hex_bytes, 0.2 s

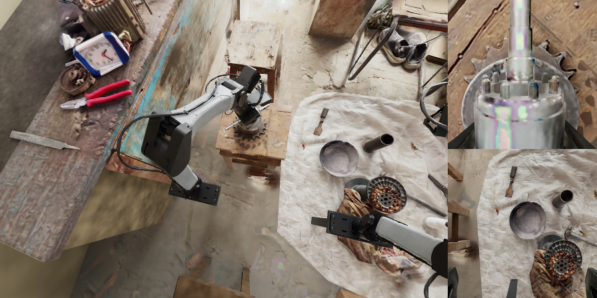R 501 482 196, 11 89 45, 98 -1 -21, 98. L 23 695 357, 27 95 14, 50 -1 -87, 54. Camera 797, -11 95 30, 99 11 0

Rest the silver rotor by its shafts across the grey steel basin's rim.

80080080080080080000084680073280280B802DD7
